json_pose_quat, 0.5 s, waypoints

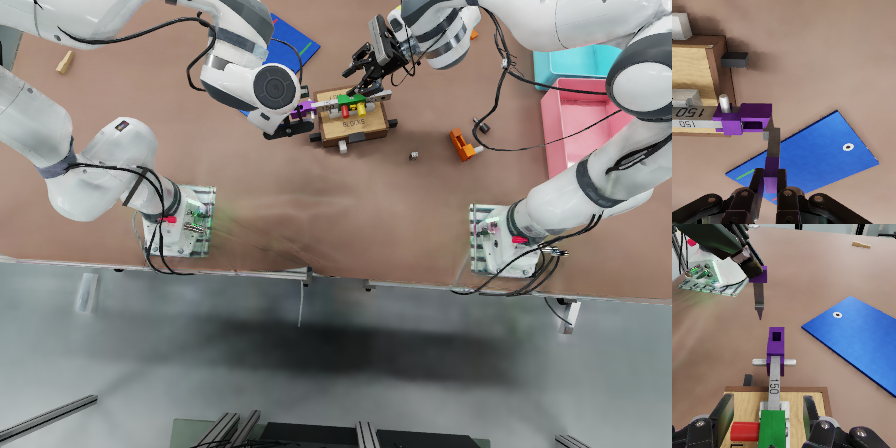R 345 5 203, -19 76 -62, 97 25 0, 57. L 268 176 239, 49 12 -86, -28 96 -3, 12. Camera -246 9 1035, 22 1 -98, 6 -100 0
{"right": {"position": [0.345, 0.005, 0.203], "rotation": [0.343, -0.552, -0.711, -0.268], "gripper": 0.057}, "left": {"position": [0.268, 0.176, 0.239], "rotation": [0.259, -0.138, 0.956, 0.024], "gripper": 0.012}}

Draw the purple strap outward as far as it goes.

{"right": {"position": [0.346, 0.006, 0.202], "rotation": [0.340, -0.554, -0.712, -0.266], "gripper": 0.056}, "left": {"position": [0.295, 0.157, 0.237], "rotation": [0.274, -0.129, 0.953, 0.021], "gripper": 0.000}}
